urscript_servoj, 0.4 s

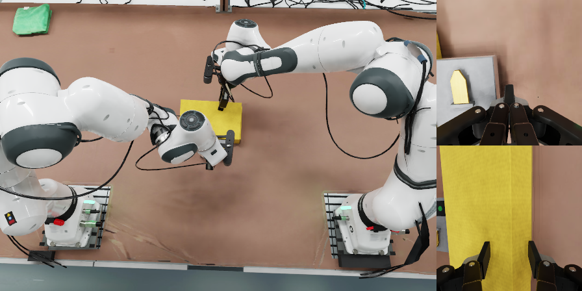R joints 27 38 21 -99 9 132 -47, 410 -8 85, -29 21 -94, 95 -6 -31, 50. L joints -59 24 -9 -135 -6 168 34, 190 11 32, -2 -18 -98, -99 11 0, 0. Camera -142 -15 1094, 35 1 -94, 2 -100 -1
servoj([0.4669, 0.6667, 0.3744, -1.7246, 0.1615, 2.3017, -0.8186]) # right
rq_move(111) # right
servoj([-1.0314, 0.4264, -0.1528, -2.3563, -0.0981, 2.9355, 0.5894]) # left
rq_move(255) # left

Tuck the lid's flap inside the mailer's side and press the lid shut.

servoj([0.4735, 0.6375, 0.3489, -1.7256, 0.1207, 2.2981, -0.7973]) # right
